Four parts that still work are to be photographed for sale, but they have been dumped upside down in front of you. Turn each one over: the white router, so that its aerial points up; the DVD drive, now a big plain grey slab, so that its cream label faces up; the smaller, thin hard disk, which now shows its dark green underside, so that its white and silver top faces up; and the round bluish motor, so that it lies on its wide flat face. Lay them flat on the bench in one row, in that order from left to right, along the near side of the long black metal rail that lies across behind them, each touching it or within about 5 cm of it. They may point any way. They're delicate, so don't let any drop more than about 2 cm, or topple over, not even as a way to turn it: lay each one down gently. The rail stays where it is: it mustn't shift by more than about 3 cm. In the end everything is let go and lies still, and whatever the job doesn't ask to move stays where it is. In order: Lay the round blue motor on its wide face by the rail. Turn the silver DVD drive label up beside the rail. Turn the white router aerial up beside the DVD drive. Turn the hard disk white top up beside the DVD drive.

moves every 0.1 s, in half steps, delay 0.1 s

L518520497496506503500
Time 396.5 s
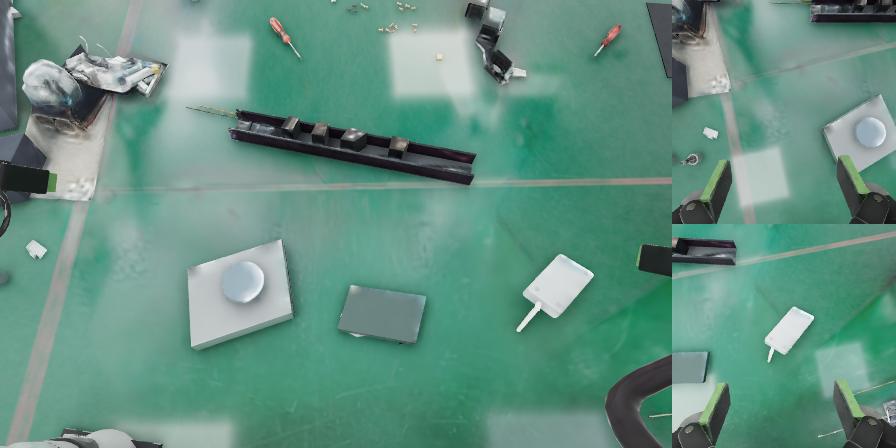C565 R596617291509588546599498484090e558572146 L401619321505589545599502483091e395571172

L534540495492514503500
L550556494489520506500
L560564494489524506500
L564566498489526506500
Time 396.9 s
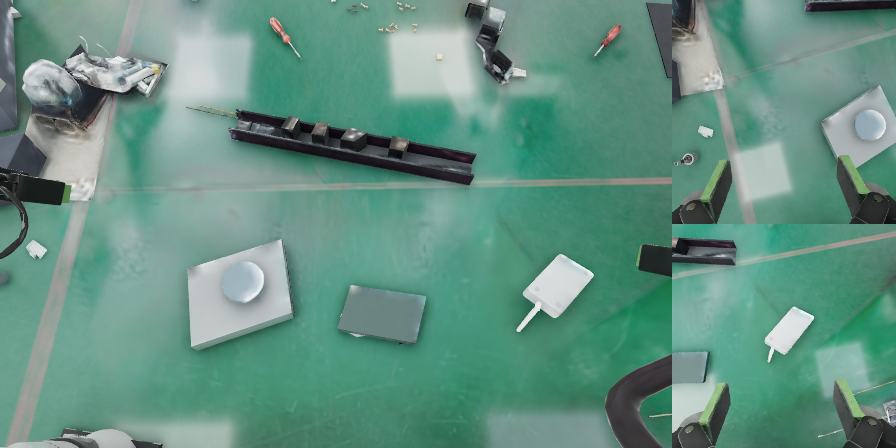C565 R596617291509588546599498484090e558572146 L406625319506591540597504477091e393570173

L565566500489526506500
L565566500489526506500
L565566502489526506500
L565566502489526506500
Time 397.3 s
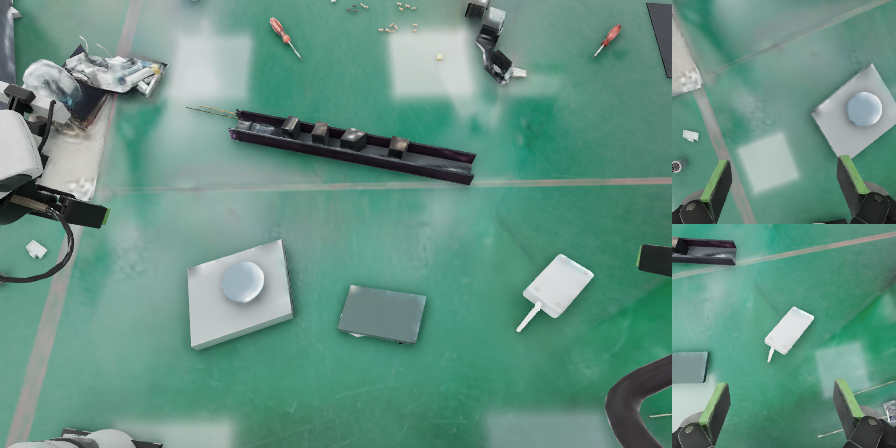C565 R596617291509588546599498484090e558572146 L414635318506594534594506466091e390566178

L567568501487526506500
L567568501486526504500
L569568501486526504500
L569568501486526504500
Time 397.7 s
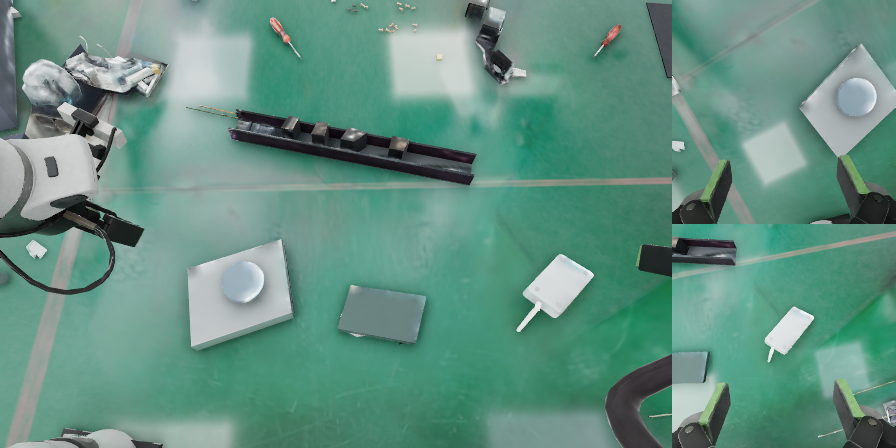C565 R596617291509588546599498484090e558572146 L421644317506596527590507456091e388561184

L569568499486526504500
L569570499486526504500
L567570499486526504500
L567570499486526504500
